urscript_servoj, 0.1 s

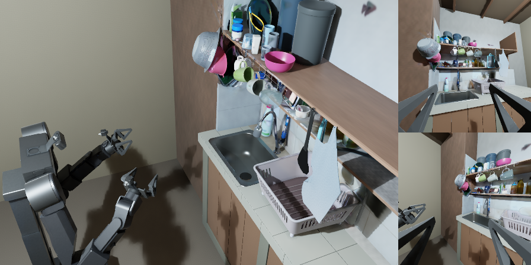R joints -12 23 -10 -122 -56 24 31, 512 -193 459, 70 63 33, 67 -75 -1, 99. L joints 5 -5 -3 123 11 -6 -8, 532 158 422, 84 -22 50, -25 -97 -1, 99. Torso joints 82. Base. Camera 228 -1420 1518, 33 76 -56, 92 -40 0
servoj([-0.2028, 0.4089, -0.1690, -2.1231, -0.9759, 0.4272, 0.5342]) # right
rq_move(3) # right
servoj([0.0806, -0.0872, -0.0567, 2.1534, 0.1884, -0.1090, -0.1315]) # left
rq_move(3) # left
set_torso([0.082])
set_base([0.000, 0.000, 0.0000])

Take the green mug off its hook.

servoj([0.0806, -0.0861, -0.0574, 2.1540, 0.1884, -0.1090, -0.1315]) # left
set_base([0.004, 0.000, 0.0008])
